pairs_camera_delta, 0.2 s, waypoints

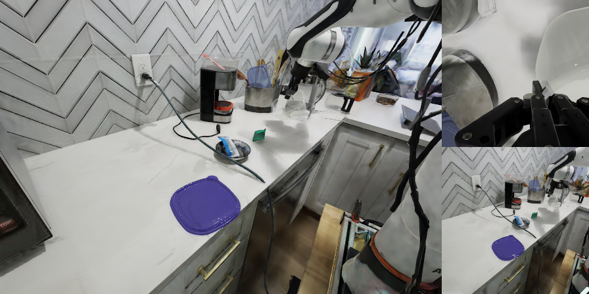R 318 -242 896, -13 61 78, -28 73 -62, 6. Camera 408, 6 -84 -53

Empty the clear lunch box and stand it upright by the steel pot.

position x=+20 y=+2 z=+18 rotation rx=-0.6 ry=-0.4 rz=+12.8 grip=-6
